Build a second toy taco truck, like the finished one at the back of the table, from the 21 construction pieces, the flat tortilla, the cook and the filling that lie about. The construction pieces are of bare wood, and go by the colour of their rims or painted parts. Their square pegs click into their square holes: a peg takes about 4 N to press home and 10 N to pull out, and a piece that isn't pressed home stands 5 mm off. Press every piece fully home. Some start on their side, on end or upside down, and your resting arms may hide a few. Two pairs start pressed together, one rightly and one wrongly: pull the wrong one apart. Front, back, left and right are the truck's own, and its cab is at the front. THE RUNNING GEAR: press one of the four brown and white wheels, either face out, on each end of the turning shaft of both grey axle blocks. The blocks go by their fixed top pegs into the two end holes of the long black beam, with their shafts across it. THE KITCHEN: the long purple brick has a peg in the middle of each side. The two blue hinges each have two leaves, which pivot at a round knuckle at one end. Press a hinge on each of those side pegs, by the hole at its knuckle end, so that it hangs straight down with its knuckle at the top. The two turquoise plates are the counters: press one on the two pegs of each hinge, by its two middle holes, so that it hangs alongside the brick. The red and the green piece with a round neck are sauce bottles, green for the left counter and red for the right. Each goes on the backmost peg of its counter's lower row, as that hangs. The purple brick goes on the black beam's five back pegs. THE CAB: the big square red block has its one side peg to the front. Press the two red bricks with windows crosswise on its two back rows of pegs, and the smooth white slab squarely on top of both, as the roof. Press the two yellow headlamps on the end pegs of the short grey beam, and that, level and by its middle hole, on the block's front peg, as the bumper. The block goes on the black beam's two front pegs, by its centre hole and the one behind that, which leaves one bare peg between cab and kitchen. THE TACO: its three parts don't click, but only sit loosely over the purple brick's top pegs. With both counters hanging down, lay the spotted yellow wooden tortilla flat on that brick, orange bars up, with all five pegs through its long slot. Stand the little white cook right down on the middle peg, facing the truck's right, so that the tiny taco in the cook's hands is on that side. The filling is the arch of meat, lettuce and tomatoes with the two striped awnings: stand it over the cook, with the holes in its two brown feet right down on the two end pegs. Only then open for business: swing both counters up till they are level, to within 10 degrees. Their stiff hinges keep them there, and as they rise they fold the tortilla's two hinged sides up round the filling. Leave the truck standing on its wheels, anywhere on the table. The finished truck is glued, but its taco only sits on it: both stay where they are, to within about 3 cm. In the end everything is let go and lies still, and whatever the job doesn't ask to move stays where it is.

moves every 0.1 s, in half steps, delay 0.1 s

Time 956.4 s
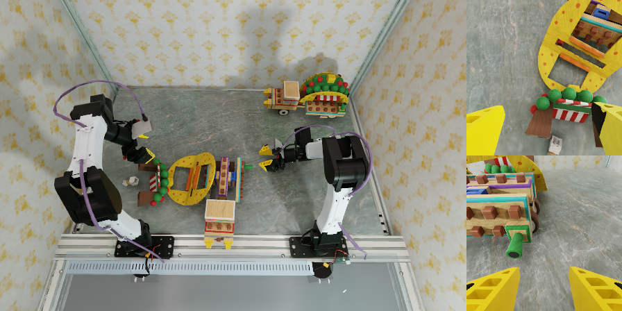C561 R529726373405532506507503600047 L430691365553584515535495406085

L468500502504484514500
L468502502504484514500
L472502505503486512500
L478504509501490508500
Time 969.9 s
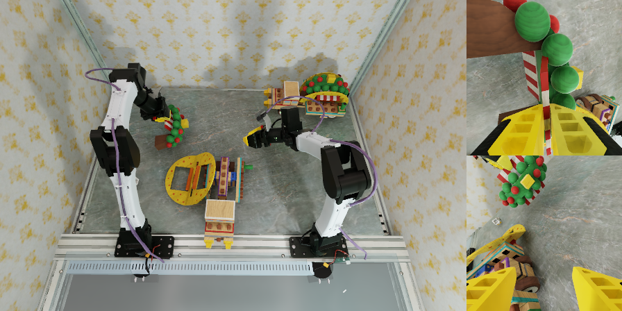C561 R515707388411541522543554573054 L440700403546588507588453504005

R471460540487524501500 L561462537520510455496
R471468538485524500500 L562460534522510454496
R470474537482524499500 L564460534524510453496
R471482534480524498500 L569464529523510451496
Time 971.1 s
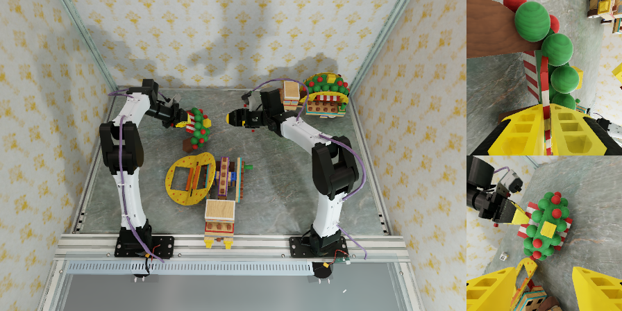C561 R500695400418548531557570543054 L460710407579561507562421498005

R479494526480524498500 L533398512526506474496
R485498526482522499500 L531402506522506475496
R488498523484520498500 L528404505523506477496
R482494525487518499500 L526410504521504478496
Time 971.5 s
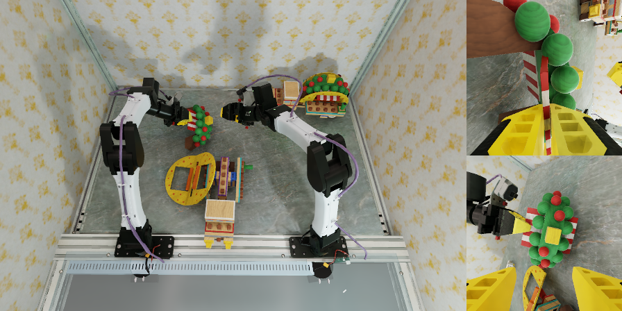C561 R496694403421551533560574530054 L461708408581558509559419495005

R481490521490516498500 L523426503516504482496
R483492520490516498500 L519454503511504485496
R484494520492516497500 L513484501502504490496
R485494521493516499500 L507504501
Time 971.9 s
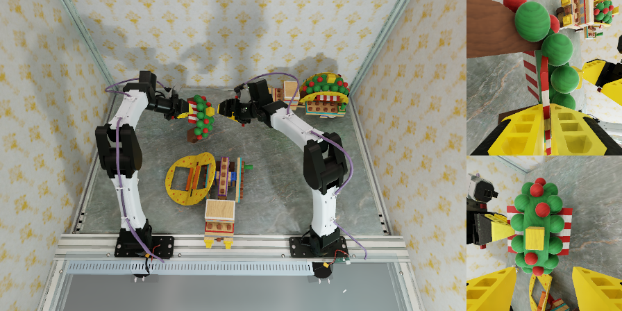C561 R493693405422553533561576522054 L463697409585551513552416486005

R488496518493514499500 L501508502
R492496517497512499500 L499510503
R495496513499510498500 L499512503
R497498512501508497500 L498514501
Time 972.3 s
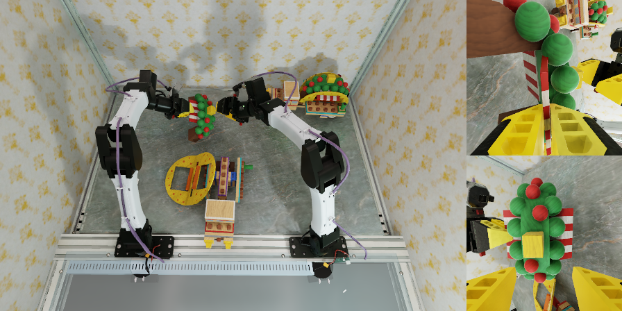C561 R492693406423555533562576517054 L464696409586549513551415485005

R497496512504508498500 L498516501
R495494513504506498500 L498516501
R496494510504506500500 L500516500
R498494510 L498516501
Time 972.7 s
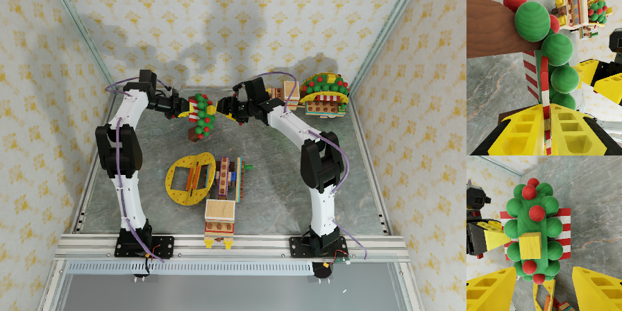C561 R491693407425556534563576515054 L464695409586549513551415485005

R499496507 L500514500
R498494505 L500510500
R498494505 L499504498
R497494503
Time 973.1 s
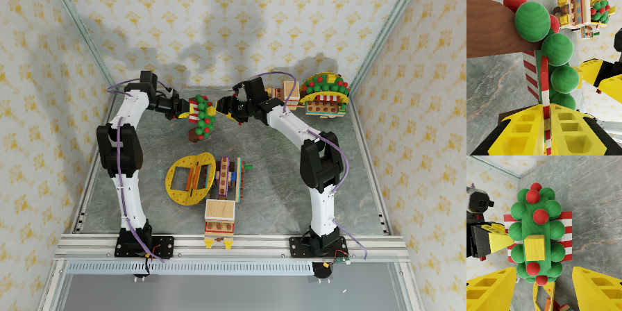C561 R491693407426557536564575514054 L464697409586550513551415486005

R496496502
R498498501
hold
hold
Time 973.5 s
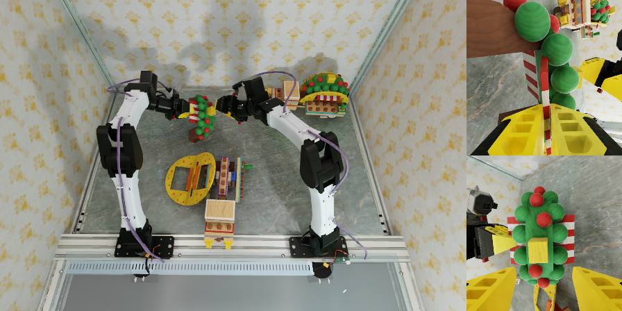C561 R491692408425555537563576515054 L464697409586550513551415486005

R501504497
R501504497
R501504497
R483510501498496496492
R469516504498494494492
R459518506497492493500
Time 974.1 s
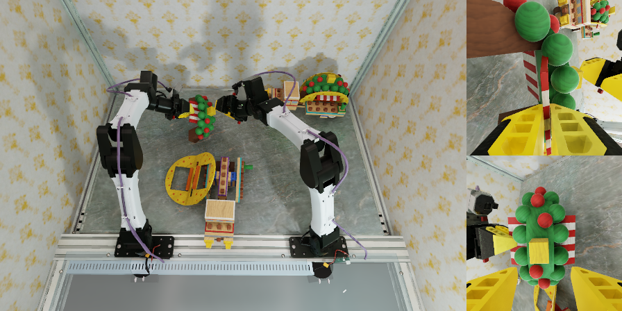C561 R490692408425555537563576516049 L464697409586550513551415486005

R467516505497494493500
R480514504497496493500
R491512504497498493500
R492514508499500492500
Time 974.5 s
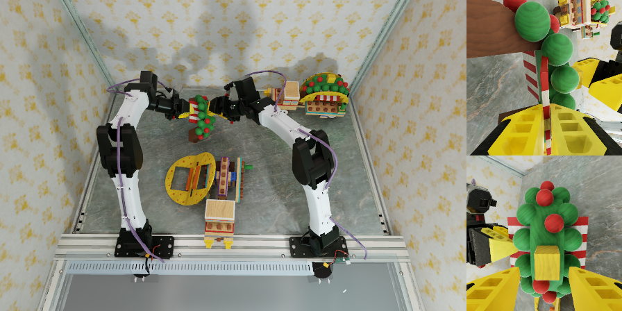C561 R484695409424555534563576518047 L464697409586550512551415487005

R492516506497500493500
R491516504498500494500
R491514504
R492512506
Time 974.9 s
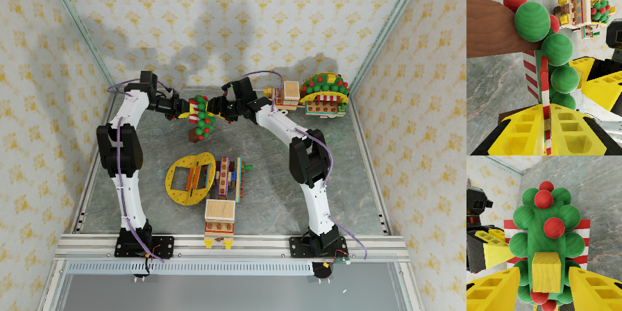C561 R482697410425556534564575518047 L464697409586550512551415487005

R494506507
R498502505
hold
R502498504
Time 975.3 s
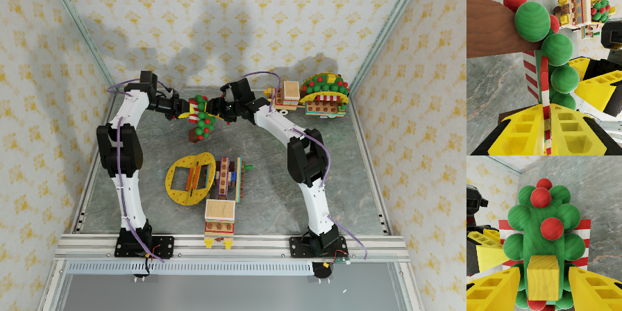C561 R481698411425557534564575518047 L464697409586550512551415487005

hold
R502498504
hold
R504506498
R503508497
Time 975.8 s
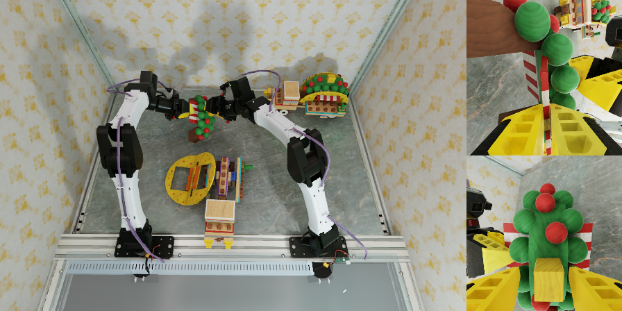C561 R480697411425556534564575518047 L464697409586550512551415487005

R503508497
R502504499
hold
R500498500502498499460
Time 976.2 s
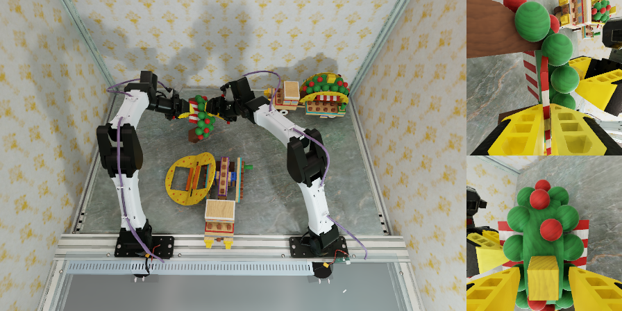C561 R481698411426558534565574516047 L464697409586550512551415487005

R500498500502498499460
R500498500502498499475
R500498500502500499477
R500500500502500499477
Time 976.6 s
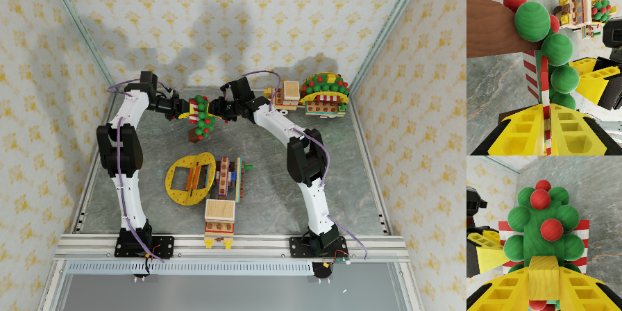C561 R481698411426558533565574516024 L464698409586550512551415487005

R501500502502500499477
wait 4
L500498500500500500522
L500498500500500500522
L500500500501500502516
R496480500502498506490
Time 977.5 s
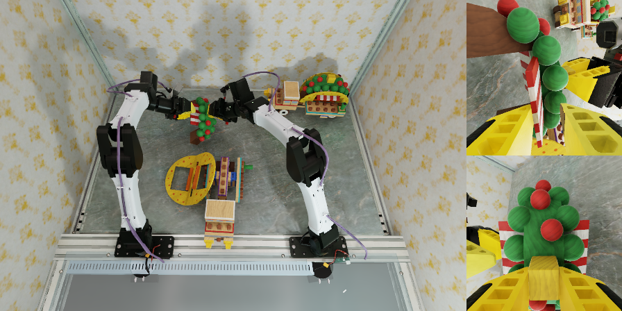C561 R481700411427560533567572516024 L464697409586549512551415487025

R496480500502498506490
R496480502502498506490
R496480500502498506490 L491498499
R496480500502498506490 L484494498
R496482502502500506490 L475488498
R496482500502500506490 L468482496
R496482502 L459476496
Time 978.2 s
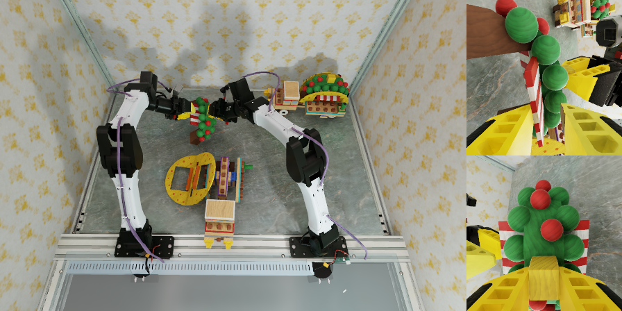C561 R481700410427560532567573516024 L464697408586550511551415486026

R498484505 L451472497
R500486504 L448472496
R500486504 L451476492
R500486504 L466492491493498499500
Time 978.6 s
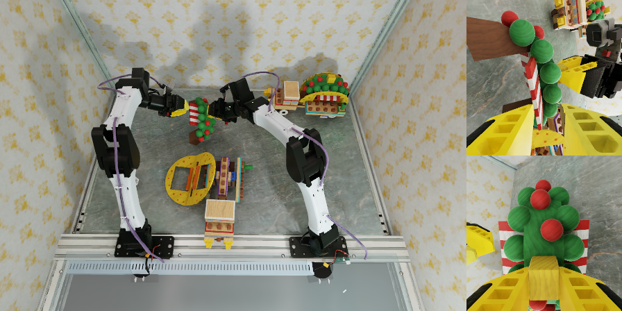C561 R481700410426559532566573516024 L458692408586550514552416483026

R500486504 L477506492489498500500
R500486504 L487514495488500498500
R499486503 L488514498491500499500
R499486503 L489516500491498499500
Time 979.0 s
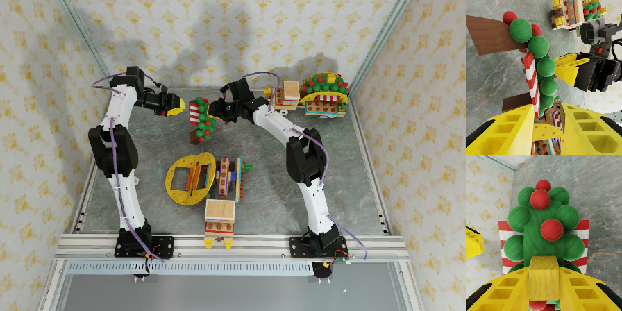C561 R481700411427560532566573516024 L456689407586549513551416482026

R499486503 L487522501489498500500
R499486503 L488524503491498499500
R499486503 L491522504491498499500
R499488503 L495522504494498500500
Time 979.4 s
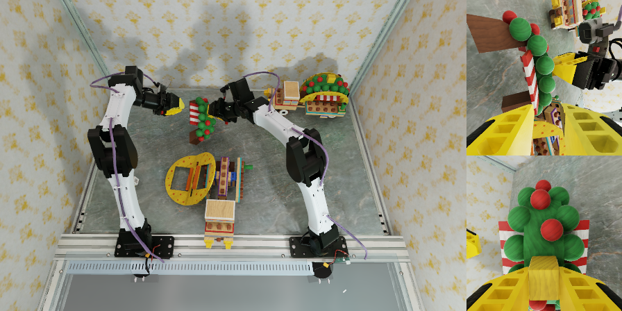C561 R481700411427560533567573515024 L455689407586549513551416484026

R499488503 L499518503
R498488501 L501508502
R500490500 L501504502
R500490500 L500504500
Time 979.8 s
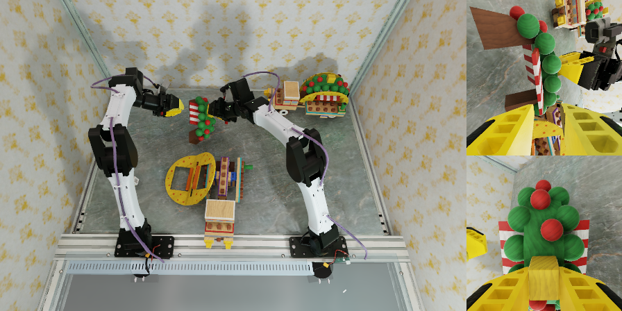C561 R481700411426559533566573516024 L454691407586550512551415486026

R500492500 L500504500
R499492498 L500504500
R499492498 L500504500
R500492500 L501504502
R500494500 L500504500
R500494500 L500504500
R500496500
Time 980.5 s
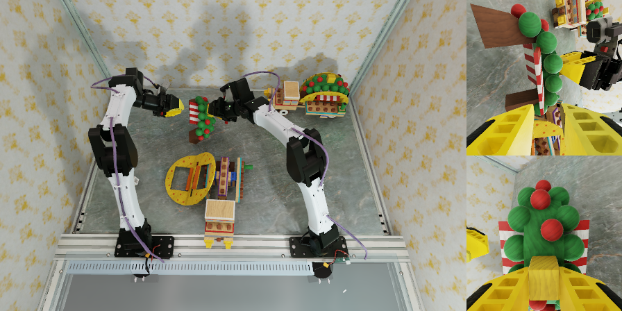C561 R481699411426559533566573516024 L454691407586550512551415486026

hold
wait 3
R524494501499500492490
R546490502496502486490
R566486498495504478490
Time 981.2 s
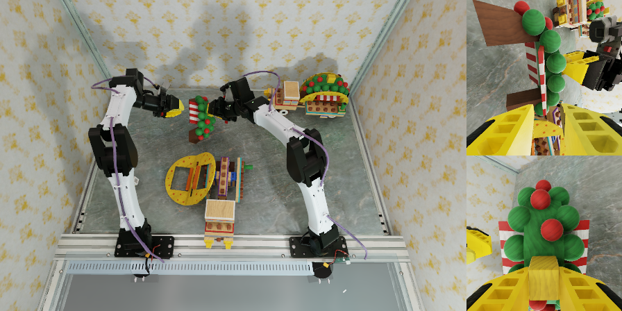C561 R481698411426559533566573517024 L454691407586550512551415487026

R583488495493506473490
R593492493489508470490
R592498487488508466490
R589504475485506465490 L478502490501500502540
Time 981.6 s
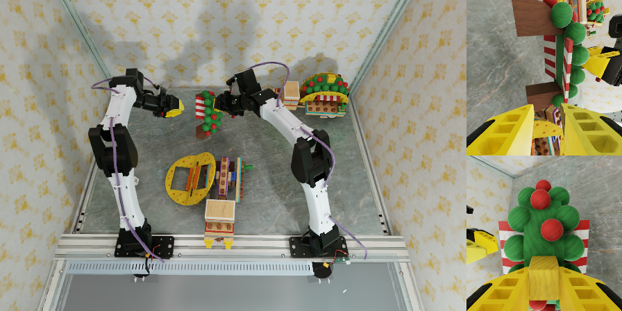C561 R489691412432563536571568516024 L454691407586550512551415487026

R585506464483504464490 L457504479502500506540
R584504458481504465490 L440508467505500507523
R585502455481504465490 L434506456506500508500
R590506456481506465490 L452498444506500508500
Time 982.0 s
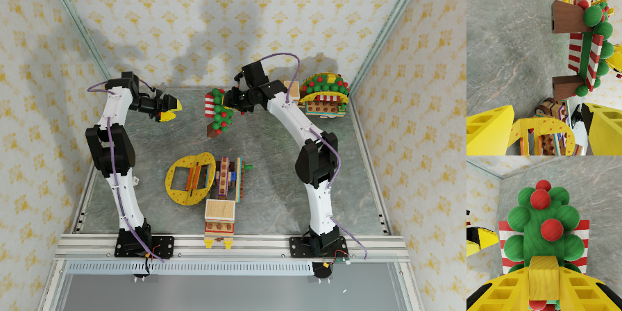C561 R498685409440571537579560513024 L448695406585551513552416488067

R595512458481506465490 L474484437510502509500
R597520461478506464490 L490480435512504508500
R598528465477506462490 L493482442517504508500
R601532466477508460490 L490492446518502507500
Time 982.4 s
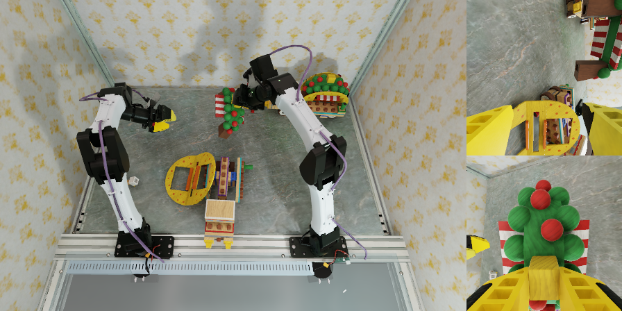C561 R508680406449577538585551510024 L444698396584553512555417490067

R603538465476508458490 L489500444517502508500
R605540462473508457490 L489502444519500509500
R608540463473506457490 L490500446519502509500
R607542461474506459490 L491502443519502509500
